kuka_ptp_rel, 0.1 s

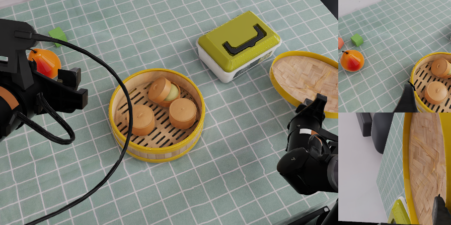R joints 24 76 -11 86 -60 65, 235 -399 90, 60 -68 -42, -24 35 -91, 16. L joints -36 80 -92 4 51 -4, 338 63 359, 65 -46 -60, -58 -82 0, 59. Camera 0 41 772, 45 -21 -87, -42 -91 0

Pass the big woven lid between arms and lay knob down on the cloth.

R: PTP_REL {A1 -0.01, A2 1.08, A3 0.34, A4 -0.83, A5 -0.19, A6 1.50}
R: GRIP(0.0)
L: GRIP(60.3)
